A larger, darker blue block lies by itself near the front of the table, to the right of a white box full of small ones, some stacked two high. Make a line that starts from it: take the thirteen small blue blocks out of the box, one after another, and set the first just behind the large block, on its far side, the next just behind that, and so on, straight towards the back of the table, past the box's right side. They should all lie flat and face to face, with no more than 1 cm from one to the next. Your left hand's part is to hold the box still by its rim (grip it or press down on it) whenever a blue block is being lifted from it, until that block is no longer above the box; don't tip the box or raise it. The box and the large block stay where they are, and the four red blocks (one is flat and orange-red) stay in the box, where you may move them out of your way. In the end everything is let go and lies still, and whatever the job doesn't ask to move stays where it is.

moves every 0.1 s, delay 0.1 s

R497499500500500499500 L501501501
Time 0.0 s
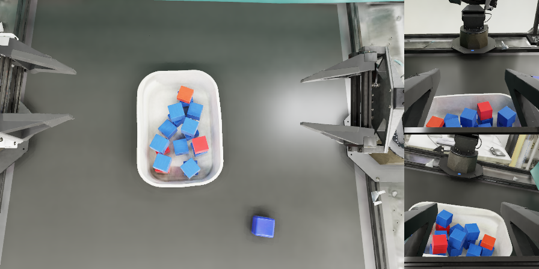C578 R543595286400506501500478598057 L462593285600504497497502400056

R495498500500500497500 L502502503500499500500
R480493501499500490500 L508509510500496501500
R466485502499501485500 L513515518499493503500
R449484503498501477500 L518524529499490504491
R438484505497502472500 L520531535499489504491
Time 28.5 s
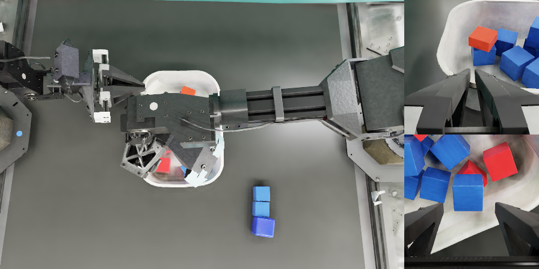C578 R487645276501600501453501412046 L477649309597525507507499400000

R499493502 L500507497
R499494501 L500507497
R499495500 L500507498
R499496500 L500506497
R499497500 L500506498
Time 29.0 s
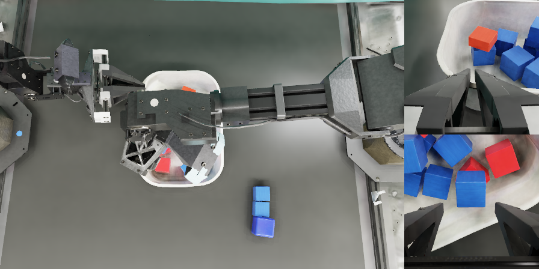C578 R487644277500600501453501412046 L477649309597525507507499400000

L500507498
R499498500 L500507497
R499498500 L499507497
R499498500 L500506498
L500507498
L500507497
L500507497
L500506498
L500506497
L500507498
L500507497
L500507497
L500506498
R501510499 L500506498
R502520499 L500507497
R503531499 L500507497
R503536499 L500507498
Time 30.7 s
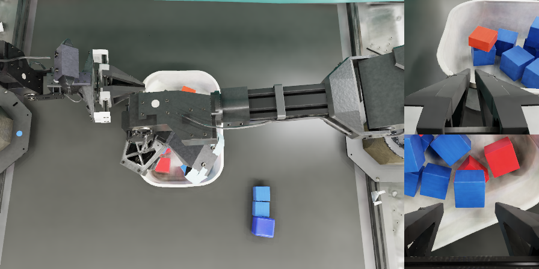C578 R486647277498600501453500412046 L477649309597525507507499400000

R503532499 L500507498
R504529499 L500507497
R505526499500500496472 L500506497
R505521499500500496472 L500506497
R506518499500500496484 L500507498
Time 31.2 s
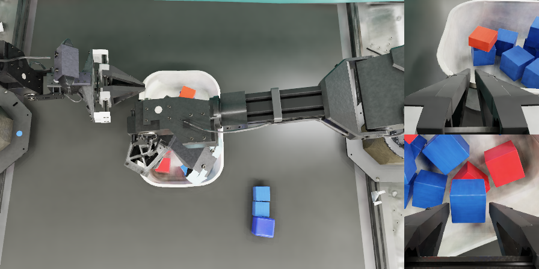C578 R486653277496600501453499412029 L477649309597525507507499400000

R505517499500500496489 L500507497
R505509499500500496489 L500507497
R503501499500501496489 L500507498
R511481497500506497490 L500507497
R517465494500511498490 L500507498
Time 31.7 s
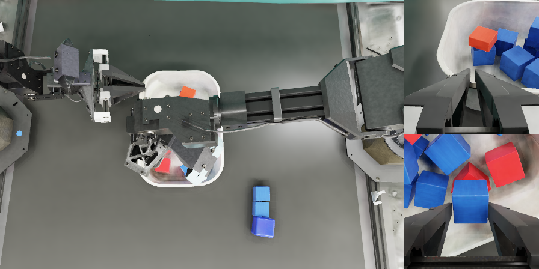C578 R487651277499600501451500413029 L477649309597525507507499400000

R537468488500521499490 L500507498
R555480483500528499490 L500506498
R569495476500532499490 L500507497
R576503473500533498490 L500507497
R580507474500534498490 L500507498
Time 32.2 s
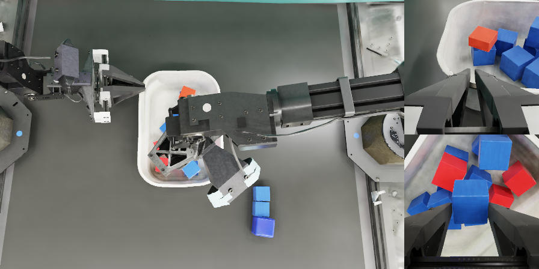C578 R508639271498600502417500444029 L477649309597525507507499400000

R581509475500534498490 L500506498
R575517477500533498490 L500506497
R570526479500532497490 L500507497
R551543484500524497490 L500507497
R535555488500516497490 L500507498
